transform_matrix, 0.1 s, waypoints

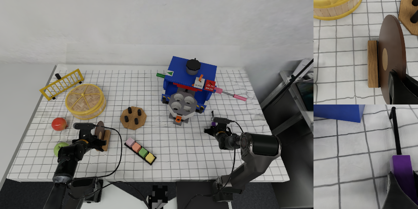R 321 -334 21, 69 -8 -72, -12 -99 -1, 21. L 203 297 140, 57 -2 -82, -3 -100 0, 4. Camera -104 22 910, 55 -2 -84, 0 -100 2
right matrix: 0.714 -0.117 0.691 0.321 -0.089 -0.993 -0.077 -0.334 0.695 -0.007 -0.719 0.021; gripper: 0.021
left matrix: 0.819 -0.031 0.573 0.203 -0.024 -1.000 -0.020 0.297 0.574 0.003 -0.819 0.140; gripper: 0.004

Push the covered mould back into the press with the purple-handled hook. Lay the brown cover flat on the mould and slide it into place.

right matrix: 0.716 -0.115 0.689 0.292 -0.084 -0.993 -0.078 -0.321 0.693 -0.002 -0.721 0.080; gripper: 0.000
left matrix: 0.796 -0.115 0.594 0.202 -0.124 -0.992 -0.025 0.290 0.593 -0.054 -0.804 0.203; gripper: 0.000
